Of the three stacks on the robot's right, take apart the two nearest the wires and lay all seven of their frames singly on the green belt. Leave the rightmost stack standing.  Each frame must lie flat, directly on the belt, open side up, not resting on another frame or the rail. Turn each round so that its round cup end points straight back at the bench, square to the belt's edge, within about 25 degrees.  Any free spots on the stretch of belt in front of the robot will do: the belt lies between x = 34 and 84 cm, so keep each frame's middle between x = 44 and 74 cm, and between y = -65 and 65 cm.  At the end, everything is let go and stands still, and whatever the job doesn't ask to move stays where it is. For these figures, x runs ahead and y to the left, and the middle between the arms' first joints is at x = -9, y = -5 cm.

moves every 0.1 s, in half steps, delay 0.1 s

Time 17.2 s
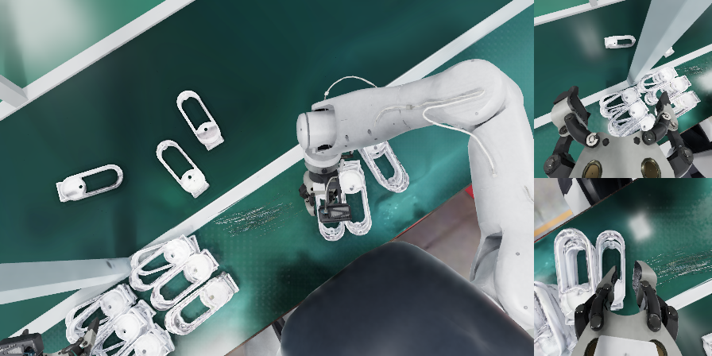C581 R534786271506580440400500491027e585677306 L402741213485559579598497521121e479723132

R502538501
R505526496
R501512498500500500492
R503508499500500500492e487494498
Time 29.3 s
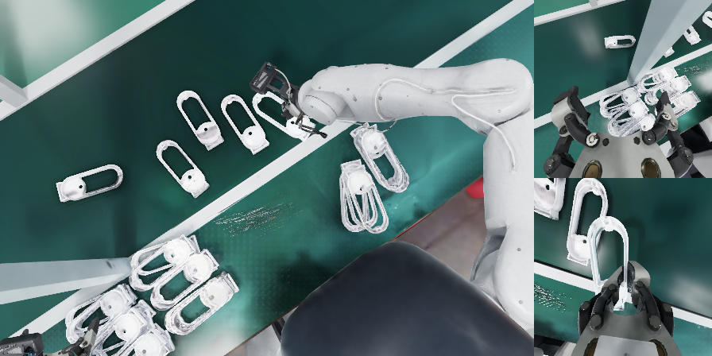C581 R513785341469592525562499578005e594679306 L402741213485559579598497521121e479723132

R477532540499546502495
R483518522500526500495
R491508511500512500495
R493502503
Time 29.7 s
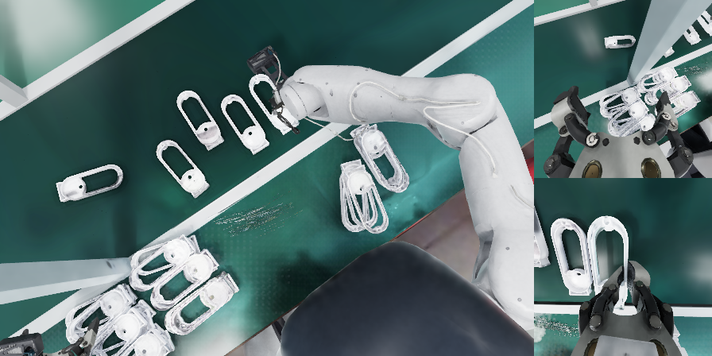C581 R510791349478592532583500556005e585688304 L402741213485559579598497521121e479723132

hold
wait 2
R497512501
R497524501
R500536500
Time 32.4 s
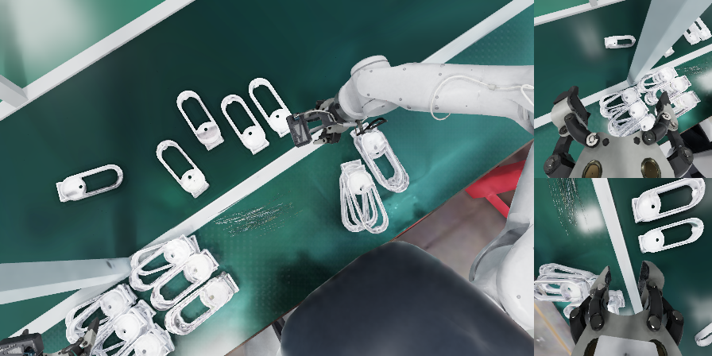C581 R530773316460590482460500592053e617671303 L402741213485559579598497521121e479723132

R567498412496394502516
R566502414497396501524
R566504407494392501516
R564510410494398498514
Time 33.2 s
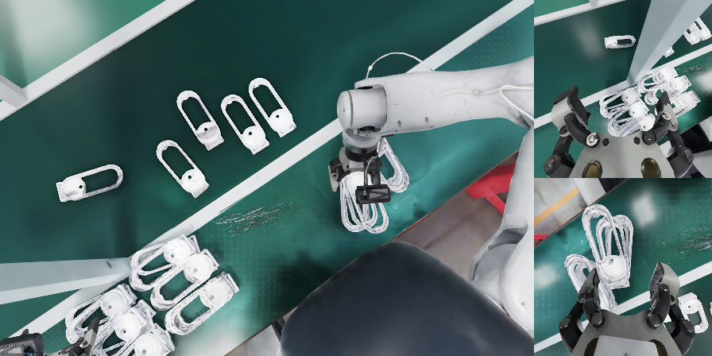C581 R553776285505588452401500490091e610668305 L402741213485559579598497521121e479723132

R503500495e481480504
hold
hold
hold
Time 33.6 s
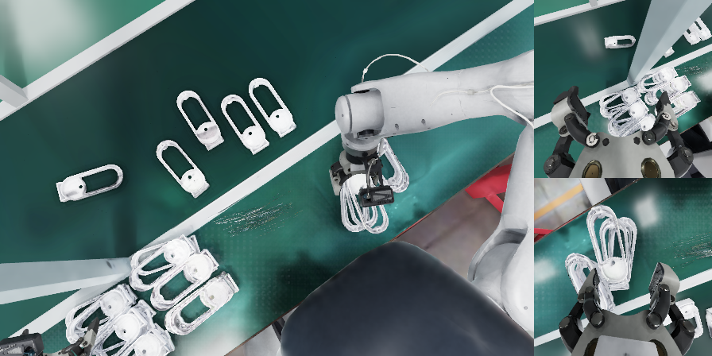C581 R554776284508588452401501485091e607665306 L402741213485559579598497521121e479723132

hold
R502494489497494501500
R506492480494490498500
R516492460486478496500
R523494446482468495500e445484507
R518498454484474495492e445484507
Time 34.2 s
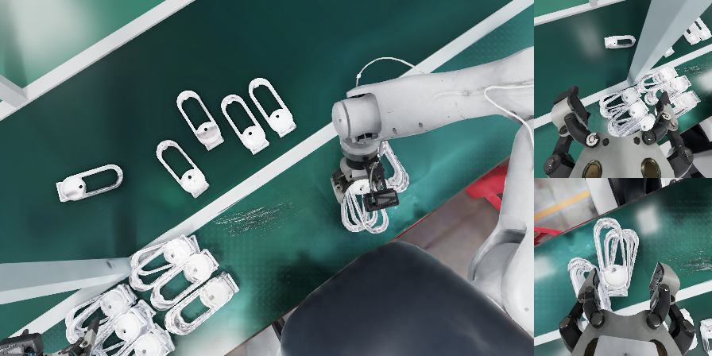C581 R556774278514584447403500474091e604664307 L402741213485559579598497521121e479723132

R514498471492482495492
R506500487497492498484
R503500495498496499484
R503500499498498499484
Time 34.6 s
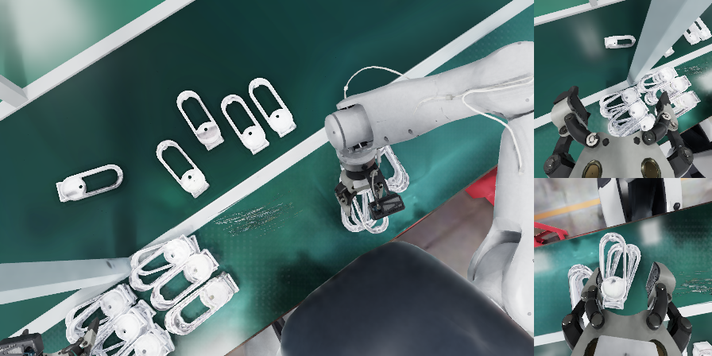C581 R558774273522580444407501464077e597662307 L402741213485559579598497521121e479723132

R502502501500500500484
R501502503500500500484
R502502501500500500484
R500500500500500500484
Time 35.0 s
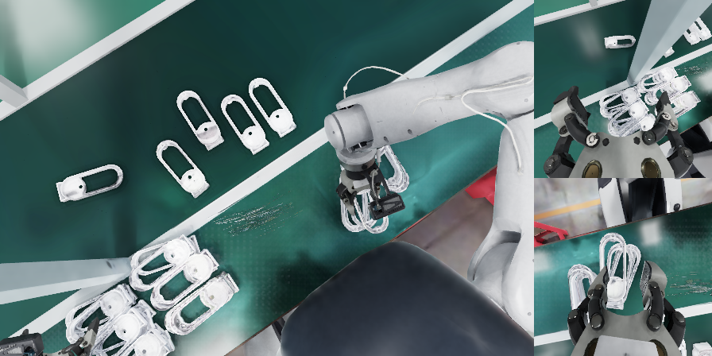C581 R558774273522580444407500464054e597662307 L402741213485559579598497521121e479723132

R500500500500500500484
R500500500500500500488
R500500500500500500493
hold
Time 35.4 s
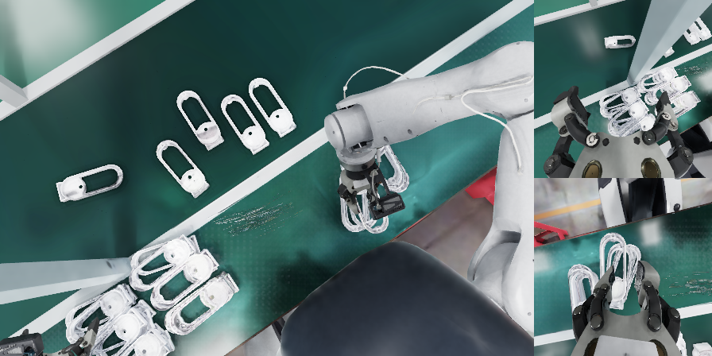C581 R558774273522580444407500464035e597662307 L402741213485559579598497521121e479723132

hold
hold
R500516500500500500494
R501532498500500500494
R501546498
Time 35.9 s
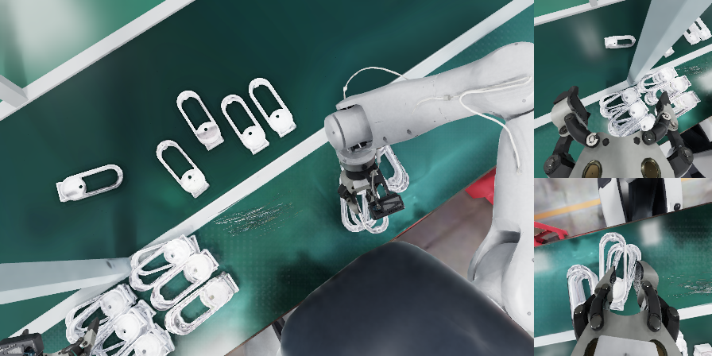C581 R558776273522580444407500464030e596664307 L402741213485559579598497521121e479723132

R500550500
R500538500
R500526500
R498512499500500500492
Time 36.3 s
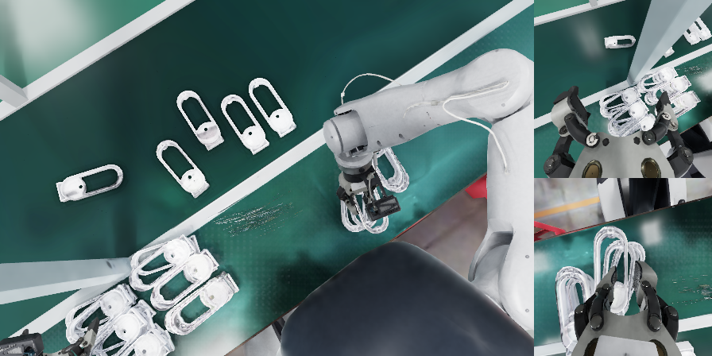C581 R559784273522580444407501464028e593669308 L402741213485559579598497521121e479723132

R497506501500500500492
R497502501500500500484e488494500
R497500501500500500486e490494501
R499500502500498500488
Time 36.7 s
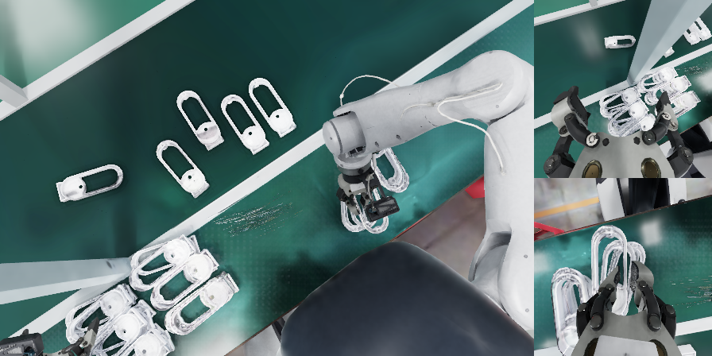C581 R559785272522580444407501464013e592670308 L402741213485559579598497521121e479723132

R498498503502500501492
R497498501500500500494
R500500500500500500495
R500500500500500500495
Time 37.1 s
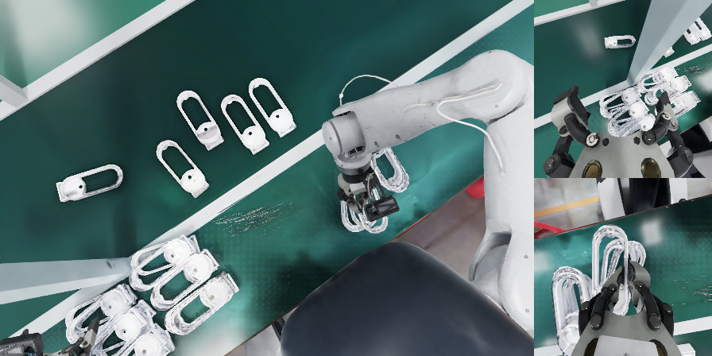C581 R558785273522580444407501464006e592669308 L402741213485559579598497521121e479723132

R500488500
R500474500
R496448509500510500495
R492426519500520500495
R480436549500544500495
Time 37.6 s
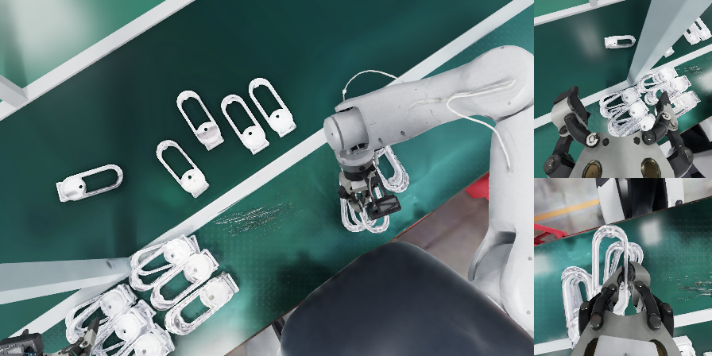C581 R558778273520580443405501468006e596665307 L402741213485559579598497521121e479723132

R471452570499564502495
R465478597501588503495
R458494611501602503495e576512483
R461502618500608500495e568518480
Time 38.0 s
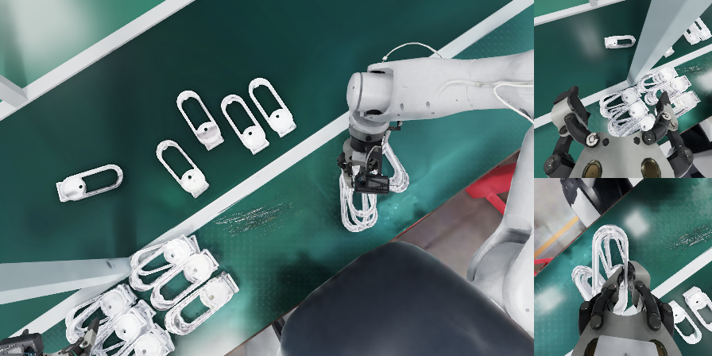C581 R550770288489579440402500518006e610663305 L402741213485559579598497521121e479723132

R466502618498608499495
R464500617499608502495
R465504616499606502495
R464506613498606503495
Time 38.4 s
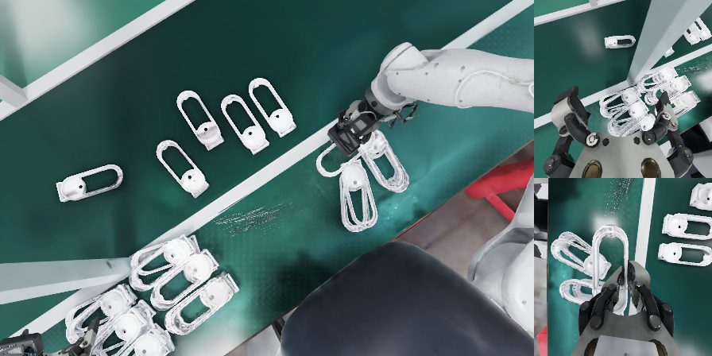C581 R541770313449579465444500583006e622666301 L402741213485559579598497521121e479723132

R465510608498606503495
R467522605497604501495
R465534601497602501495e478542507
R461548596499598502495e454558515
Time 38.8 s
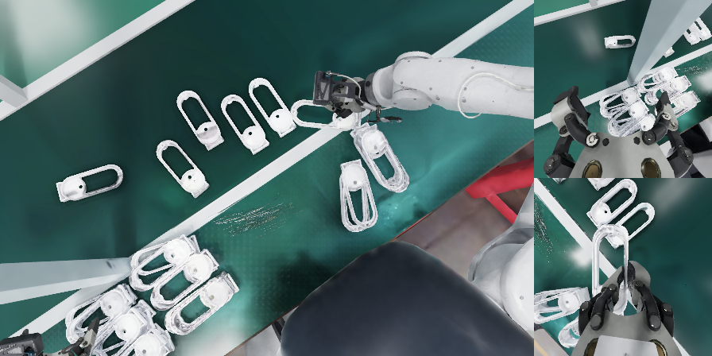C581 R534772339438577513520499598006e623670300 L402741213485559579598497521121e479723132

R460558591498596503495
R463564571497578501495
R465562554499560502495
R475554531499536502495
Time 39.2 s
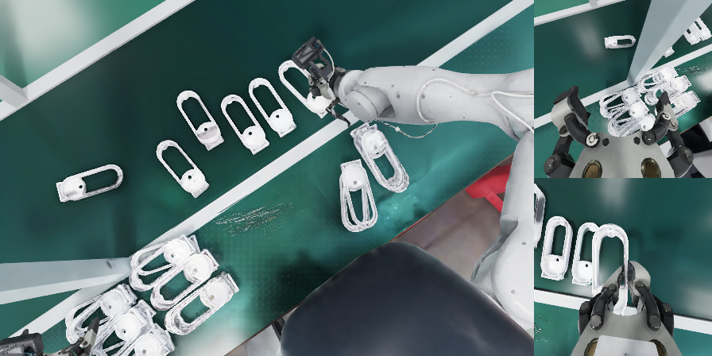C581 R529782359457576548575500566006e611680303 L402741213485559579598497521121e479723132

R485548512500518500495
R495532504500508500495
R497520498
R498508499
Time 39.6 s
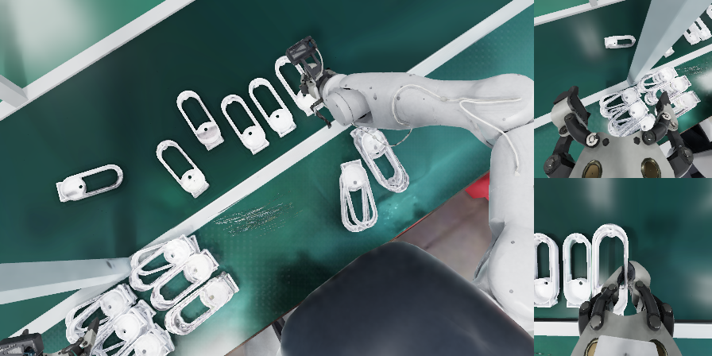C581 R526790362464576553583501556006e603688303 L402741213485559579598497521121e479723132

R498504499e503510495
hold
hold
R504502501
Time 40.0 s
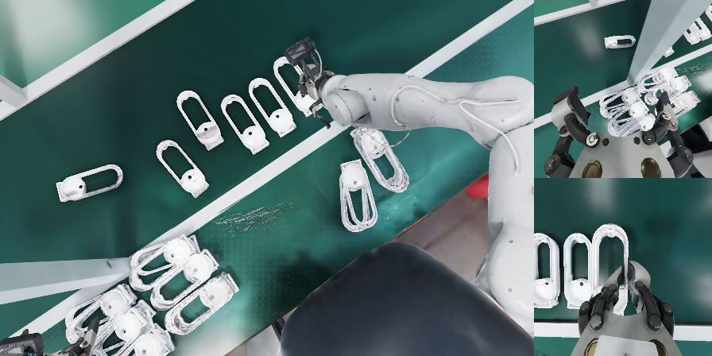C581 R526790361463576553583501556006e603689303 L402741213485559579598497521121e479723132

hold
hold
hold
hold
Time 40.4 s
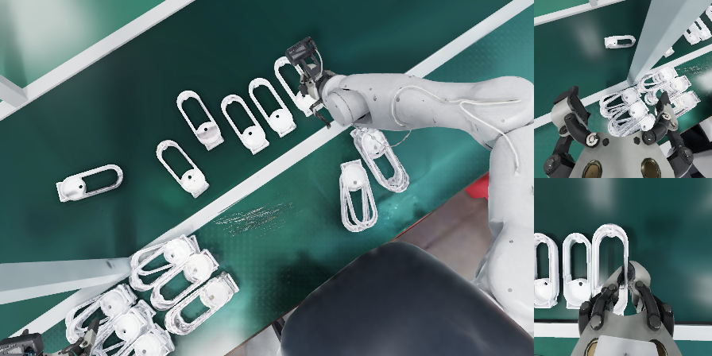C581 R526791362463576553583501556006e603689303 L402741213485559579598497521121e479723132

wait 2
R500512500
R500526500
R498536499
R495538497
R497530498
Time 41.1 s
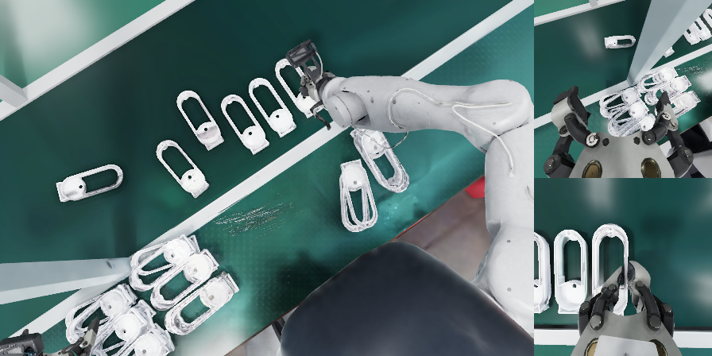C581 R527796362464576554583501556006e601692302 L402741213485559579598497521121e479723132

R495520497
R497510498500498500514
R495504497500498500513
R497502498500500500510
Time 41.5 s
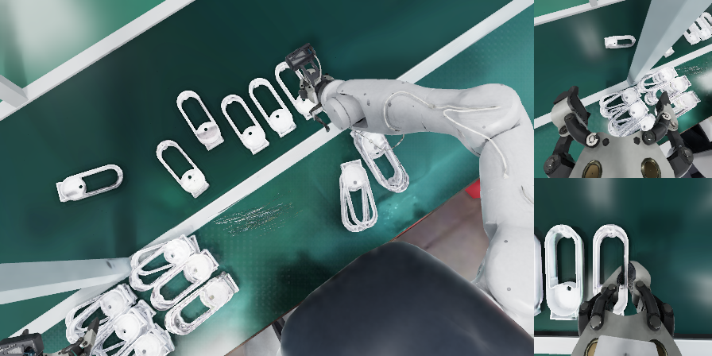C581 R527799362464576553583501556011e599694302 L402741213485559579598497521121e479723132

hold
hold
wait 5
R501488498500496500500
R502474497
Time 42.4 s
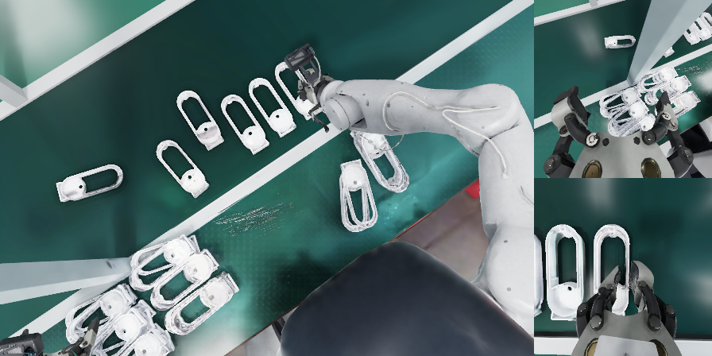C581 R526799361463576553583501556017e600693302 L402741213485559579598497521121e479723132

R507442478500476500500
R512418460500458500500
R529408438500434500500
R534406419500416500500
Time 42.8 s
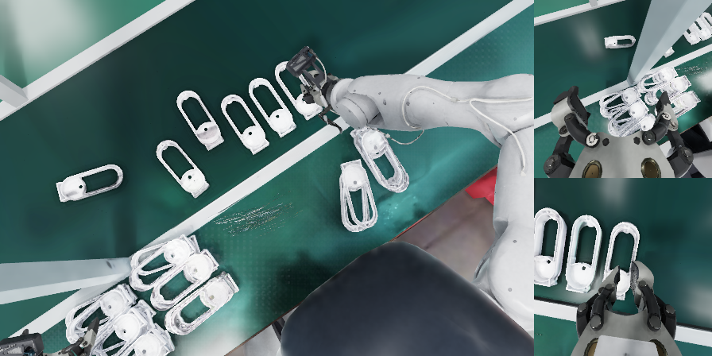C581 R526788354452577542567501575017e609685303 L402741213485559579598497521121e479723132

R547428406499406497500e595450471
R545446403501402498500e571474472
R546474401501400498506
R541488400503398499506
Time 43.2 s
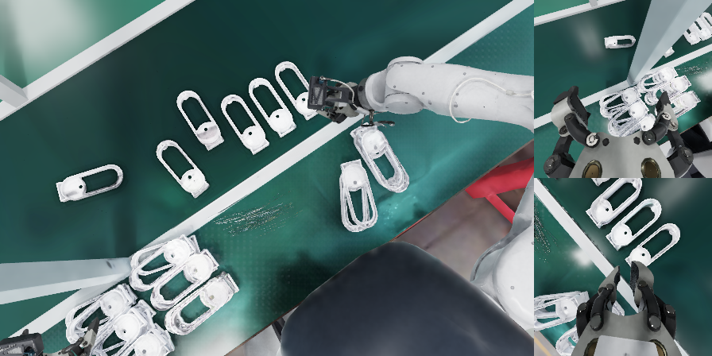C581 R533776332437578499501501600018e624676299 L402741213485559579598497521121e479723132

R542498399502398497505
R539498396502398497500
R535498396501396498500
R536498394501396498500
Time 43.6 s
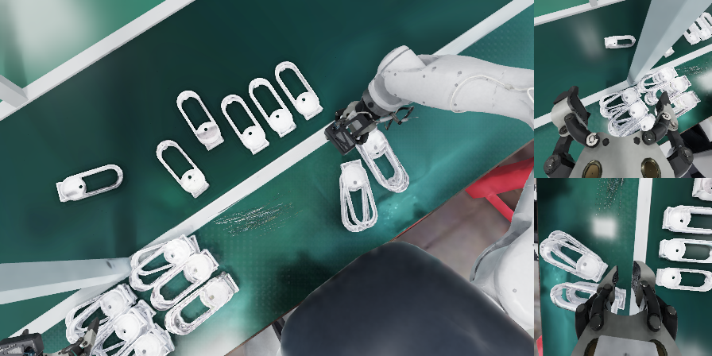C581 R542776309455579457432501573023e621674301 L402741213485559579598497521121e479723132

R535500392503394499500
R533502390501392498500
R528506406501408498500
R523508422502424501500
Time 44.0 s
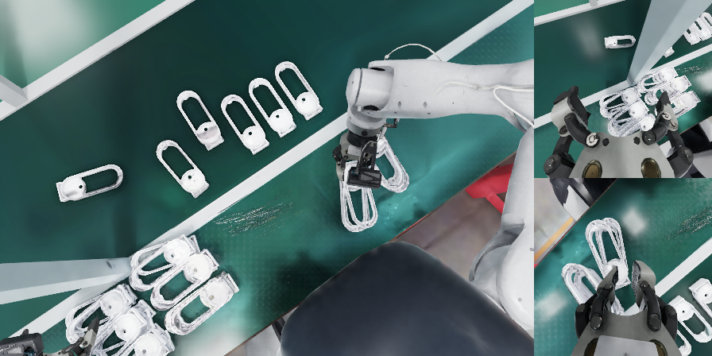C581 R551777288496580440400501508023e610672305 L402741213485559579598497521121e479723132

R517508449500450500500
R509504468500470500500
R502502489503486499500
R501498496e487490501
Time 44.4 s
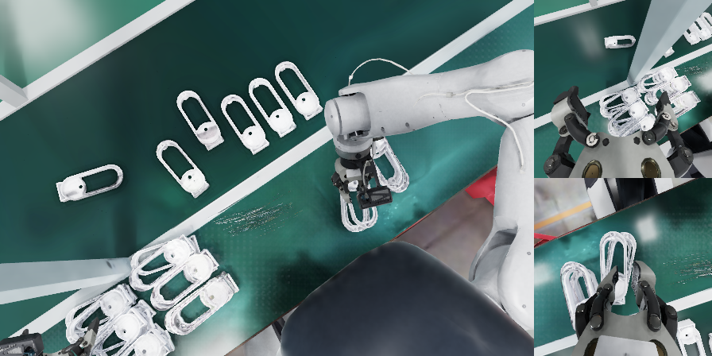C581 R554778278515580441403501477023e600670307 L402741213485559579598497521121e479723132

Re492490502
hold
hold
hold
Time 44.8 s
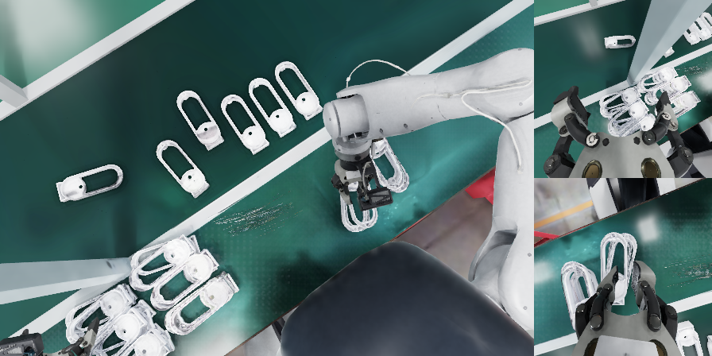C581 R554778278516580442403501475023e599669307 L402741213485559579598497521121e479723132

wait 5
R500518500499502502500
R499534502
R501546498
R499550497
R499540497
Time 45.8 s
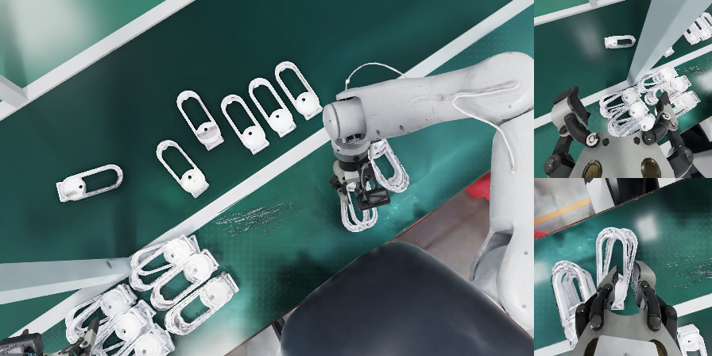C581 R553784278514580442403500476023e597672307 L402741213485559579598497521121e479723132

R499526497
R498512499498502499492e483500501
R501506498498502499492e486496500
R502504504501500498486
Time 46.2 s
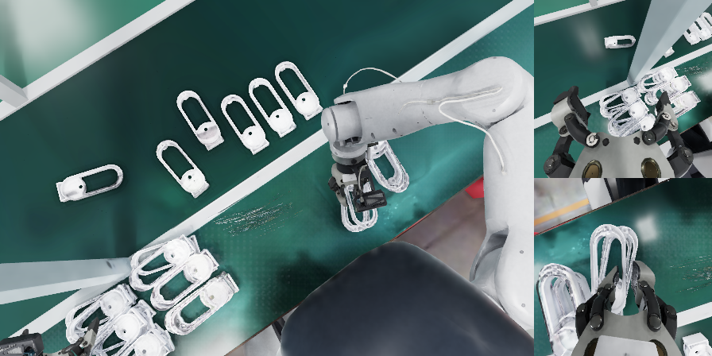C581 R553789277514580441403500476019e594675307 L402741213485559579598497521121e479723132

R501502503501500498488
R499500502500500500491
R500500500500500500494
R500500500500502500495
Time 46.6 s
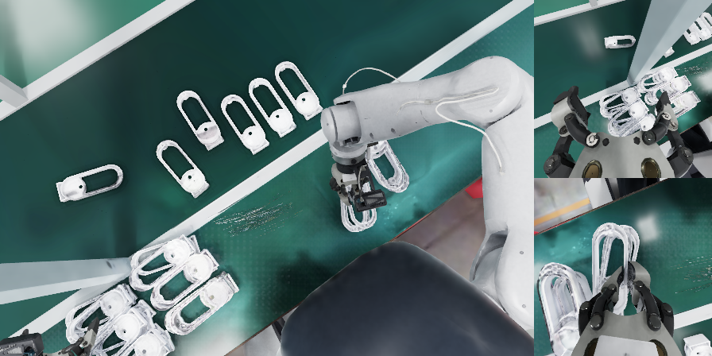C581 R553789278515580441403500476006e593675307 L402741213485559579598497521121e479723132

R500488500500502500495
R502474501
R498444503
R498422506500504500495
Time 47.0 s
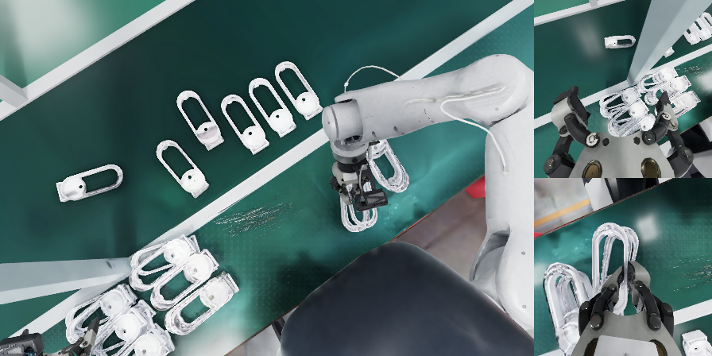C581 R554785278515580441403501477006e595672307 L402741213485559579598497521121e479723132

R493422529502524501495
R493432548501542503495
R489460583501568503495e573478488
R484480604499588502495e573494483
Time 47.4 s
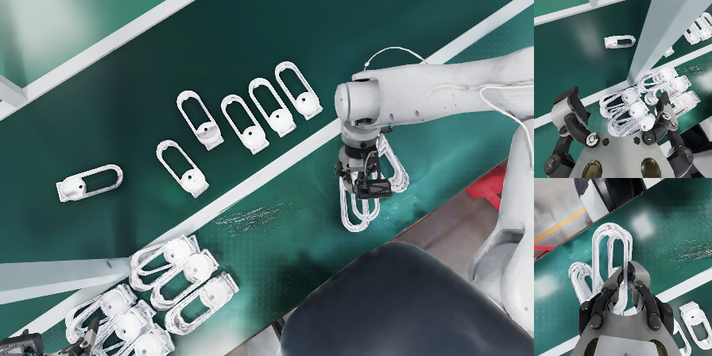C581 R552772284501579439400501499006e606665306 L402741213485559579598497521121e479723132

R492498629501600498495
R492500633500606500495
R493502632499608502495
R494502630499608502495
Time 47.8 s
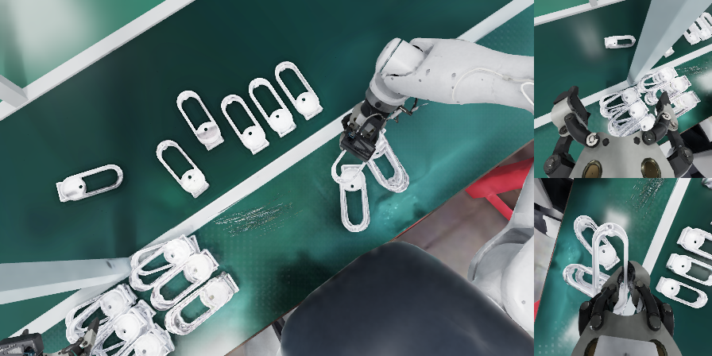C581 R548770310460579453424500565006e620667302 L402741213485559579598497521121e479723132

R494502630499608502495
R495500628499606502495
R496506624497604501495
R491510620497604501495
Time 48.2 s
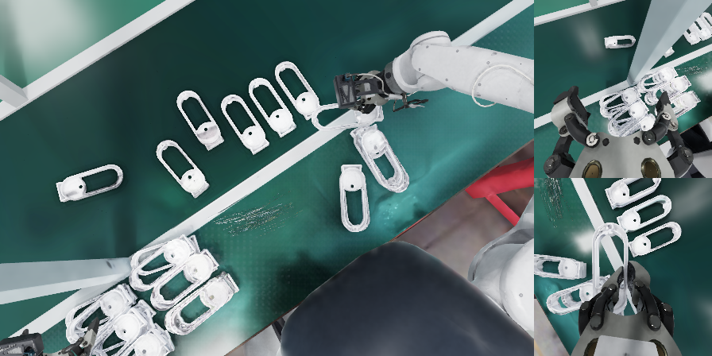C581 R546770338438578496493500600006e628669298 L402741213485559579598497521121e479723132

R491522616499602502495
R487532611499598502495e460540517
R488548592498582499495e445552522
R483558573497568501495
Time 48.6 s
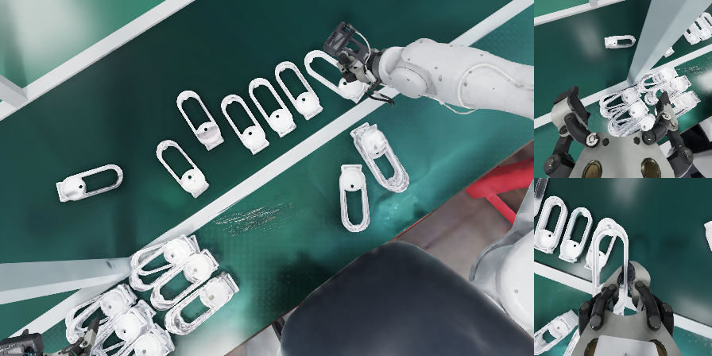C581 R545774365451577540563500578006e624674300 L402741213485559579598497521121e479723132

R487564542497544501495
R487562523500524500495
R496554507500510500495
R497546498
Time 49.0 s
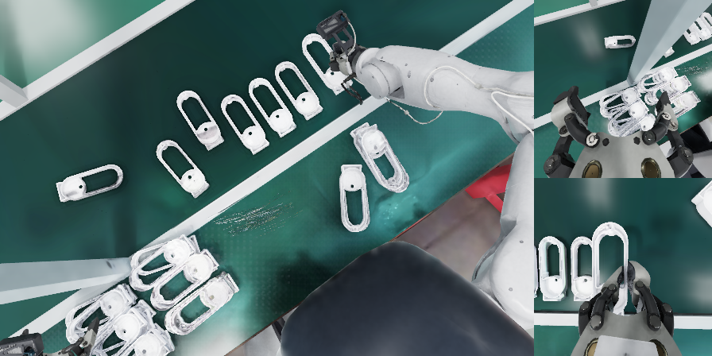C581 R544785374464577552583501556006e613682303 L402741213485559579598497521121e479723132

R499532497
R499522497
R497510498
R497504498
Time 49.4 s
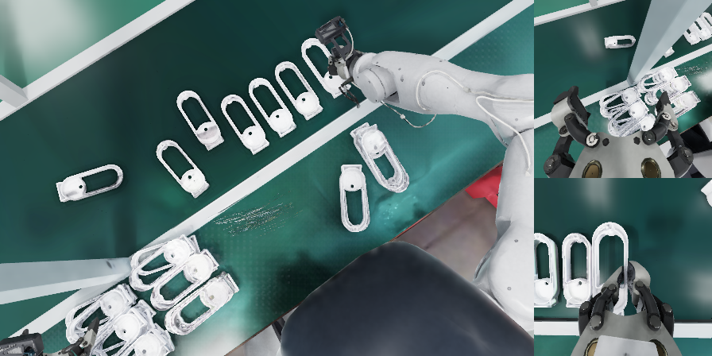C581 R544790374464577552583501556006e610686303 L402741213485559579598497521121e479723132

hold
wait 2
R498512499
R498526499
R499536497
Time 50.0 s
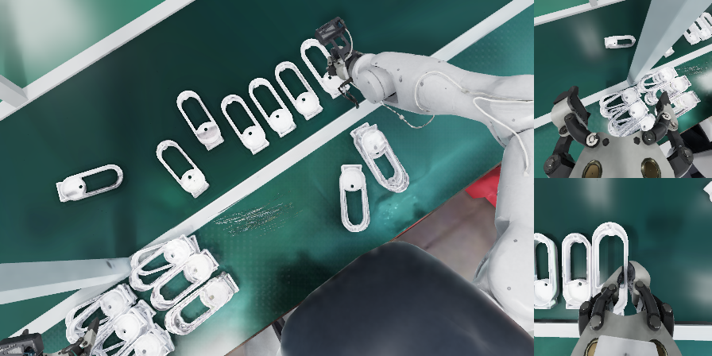C581 R544792374464577552583501556006e609687302 L402741213485559579598497521121e479723132

R499540497
R499532497
R499522497
R498510499500500500514
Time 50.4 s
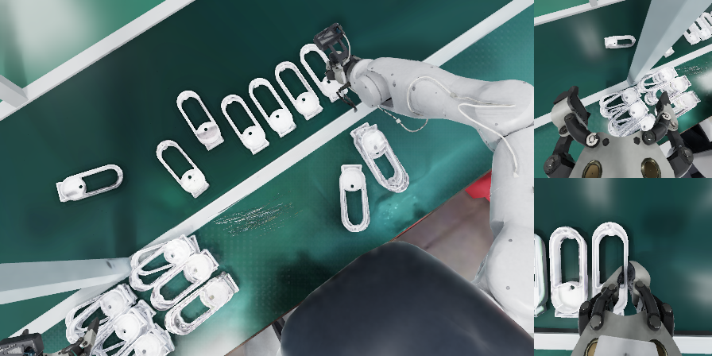C581 R544798374464577552583501556006e606691302 L402741213485559579598497521121e479723132

R500504500500500500513
R500502500500500500510
hold
hold
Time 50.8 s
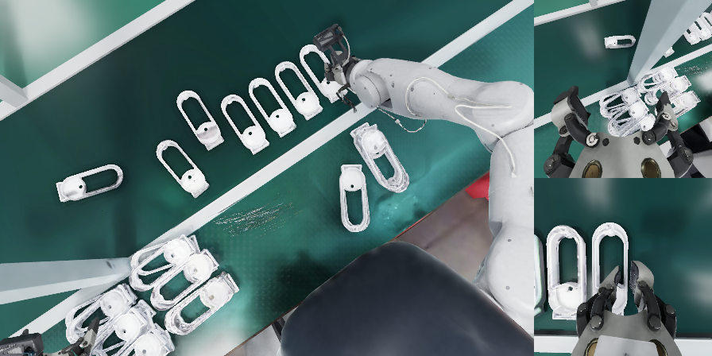C581 R544799374464577552583501556017e605691302 L402741213485559579598497521121e479723132

hold
R502488487498490499500
R502474475498480499500
R511444447498456496500
R515422422496438495500
